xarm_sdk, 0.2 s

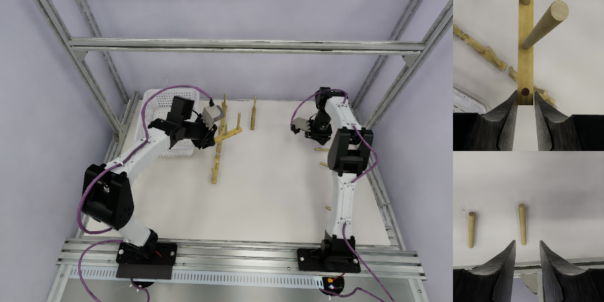R 475 -354 60, 0 0 -100, 100 -4 0, 26. L 364 100 192, 43 -65 -63, -84 -55 1, 18. Camera -181 15 928, 56 3 -83, 4 -100 -1
right.set_servo_cartesian([474.8, -354.2, 60.2, 179.8, 0.1, 87.6])
right.set_gripper_position(262)
left.set_servo_cartesian([363.6, 100.1, 191.7, 179.5, -51.2, -56.3])
left.set_gripper_position(178)

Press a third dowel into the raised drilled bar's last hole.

right.set_servo_cartesian([469.4, -362.9, 64.8, 181.2, 0.3, 88.3])
right.set_gripper_position(265)
left.set_servo_cartesian([363.6, 100.1, 191.8, 179.5, -51.2, -56.3])
left.set_gripper_position(0)
